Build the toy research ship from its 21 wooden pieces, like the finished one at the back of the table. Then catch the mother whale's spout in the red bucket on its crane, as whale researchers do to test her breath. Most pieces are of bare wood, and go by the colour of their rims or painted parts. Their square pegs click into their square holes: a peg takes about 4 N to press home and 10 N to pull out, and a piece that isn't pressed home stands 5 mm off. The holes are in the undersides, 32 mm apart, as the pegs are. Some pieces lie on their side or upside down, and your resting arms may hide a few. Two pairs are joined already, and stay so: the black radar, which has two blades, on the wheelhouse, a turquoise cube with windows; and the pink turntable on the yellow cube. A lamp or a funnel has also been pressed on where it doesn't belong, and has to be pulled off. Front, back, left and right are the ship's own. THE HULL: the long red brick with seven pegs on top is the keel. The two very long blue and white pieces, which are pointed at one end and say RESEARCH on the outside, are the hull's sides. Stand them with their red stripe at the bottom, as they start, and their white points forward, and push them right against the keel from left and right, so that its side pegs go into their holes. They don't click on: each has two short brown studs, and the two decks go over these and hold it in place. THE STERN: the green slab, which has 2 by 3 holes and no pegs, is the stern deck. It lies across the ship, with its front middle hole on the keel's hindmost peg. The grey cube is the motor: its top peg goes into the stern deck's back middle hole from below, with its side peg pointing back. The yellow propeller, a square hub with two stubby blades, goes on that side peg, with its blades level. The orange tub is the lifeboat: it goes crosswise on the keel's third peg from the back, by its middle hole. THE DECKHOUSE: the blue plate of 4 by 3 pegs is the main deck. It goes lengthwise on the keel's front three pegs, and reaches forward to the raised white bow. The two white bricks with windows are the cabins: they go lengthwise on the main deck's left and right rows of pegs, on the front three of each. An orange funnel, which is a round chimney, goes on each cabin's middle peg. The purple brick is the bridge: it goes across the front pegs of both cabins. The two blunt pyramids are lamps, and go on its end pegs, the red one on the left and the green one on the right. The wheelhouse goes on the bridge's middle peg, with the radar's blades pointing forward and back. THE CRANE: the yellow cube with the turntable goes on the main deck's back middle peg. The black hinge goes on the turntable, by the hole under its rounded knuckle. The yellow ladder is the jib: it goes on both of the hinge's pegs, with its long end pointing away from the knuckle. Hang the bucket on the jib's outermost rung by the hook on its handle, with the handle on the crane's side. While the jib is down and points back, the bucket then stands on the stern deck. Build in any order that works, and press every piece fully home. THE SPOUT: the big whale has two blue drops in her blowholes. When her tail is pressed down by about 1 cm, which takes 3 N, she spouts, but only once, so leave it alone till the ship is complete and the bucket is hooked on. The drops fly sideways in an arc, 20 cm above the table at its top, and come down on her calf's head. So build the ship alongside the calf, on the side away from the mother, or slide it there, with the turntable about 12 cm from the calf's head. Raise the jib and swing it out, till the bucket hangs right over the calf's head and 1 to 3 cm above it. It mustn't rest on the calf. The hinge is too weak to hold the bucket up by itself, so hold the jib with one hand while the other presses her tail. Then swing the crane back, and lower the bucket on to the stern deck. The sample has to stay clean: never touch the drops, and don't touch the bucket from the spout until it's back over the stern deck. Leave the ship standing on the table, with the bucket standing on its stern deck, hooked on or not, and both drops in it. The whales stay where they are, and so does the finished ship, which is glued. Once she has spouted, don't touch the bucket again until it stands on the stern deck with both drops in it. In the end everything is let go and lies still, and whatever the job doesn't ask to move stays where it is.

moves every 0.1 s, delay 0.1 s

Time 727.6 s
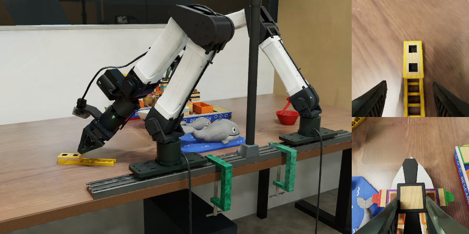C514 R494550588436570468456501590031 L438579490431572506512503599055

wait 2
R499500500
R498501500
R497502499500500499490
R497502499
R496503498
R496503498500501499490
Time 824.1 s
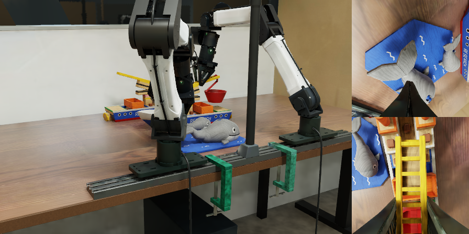C514 R526553602476597490468502595032 L509562523509591541502459591000

R501498493501518499500
R500498493501518500500
R500498493501518500500
R499498492501518500500
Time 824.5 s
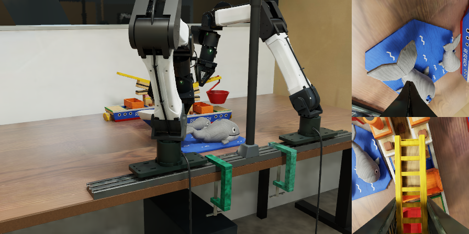C514 R527553600476597495484501599032 L509562523509591541502459591000

R499498492501519500500
R499498493500519500500
R498498493500519501500
R498498493501518501500
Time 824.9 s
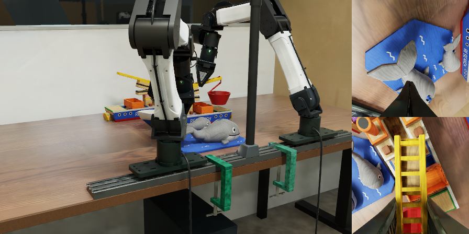C514 R527553597477597499502501600032 L509562523509591541502459591000

R498498493501518501500
R498498493501518501500
R498498493501519501500
R497498493501519501500
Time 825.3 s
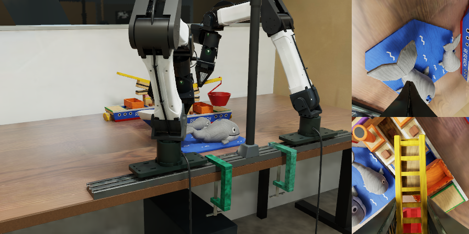C514 R527553595477597503519501598032 L509562523509591541502459591000

R497498493501519501500
R497498493501518501500
R497498494501518501500
R496498494501518501500
